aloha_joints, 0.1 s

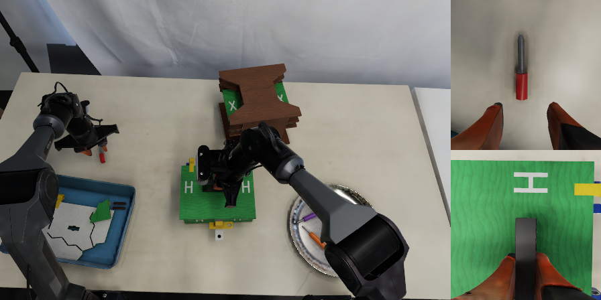R joints 31 109 -84 23 63 -68, 291 -2 153, -3 36 -93, 100 6 -1, 14. L joints 7 122 -91 -2 63 -13, 417 356 70, 2 0 -100, 38 -92 1, 33. Camera 7 -12 878, 46 -1 -89, 3 -100 2
[0.118, 2.135, -1.588, -0.028, 1.104, -0.234, 0.33, 0.541, 1.901, -1.460, 0.402, 1.093, -1.179, 0.14]

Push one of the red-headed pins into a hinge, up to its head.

[0.118, 2.135, -1.588, -0.028, 1.105, -0.234, 0.34, 0.549, 1.927, -1.441, 0.384, 1.051, -1.182, 0.00]
